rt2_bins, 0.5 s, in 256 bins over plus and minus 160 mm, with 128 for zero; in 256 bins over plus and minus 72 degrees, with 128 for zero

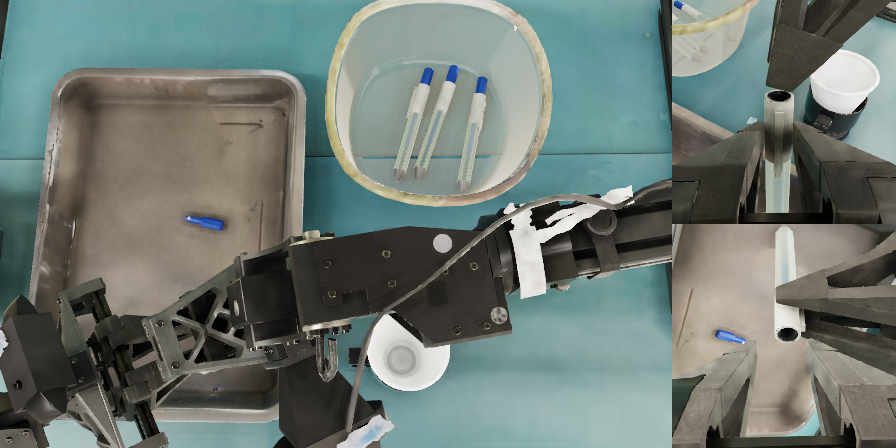R -78 86 213, 2 37 -93, -40 85 33, 27. L -87 106 176, 40 -85 -34, -88 -46 11, 14. Camera -157 -4 812, 26 0 -97, 1 -100 0

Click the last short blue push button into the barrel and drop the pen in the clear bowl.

0 164 139 118 122 122 143 149 128 128 128 128 128 128 255
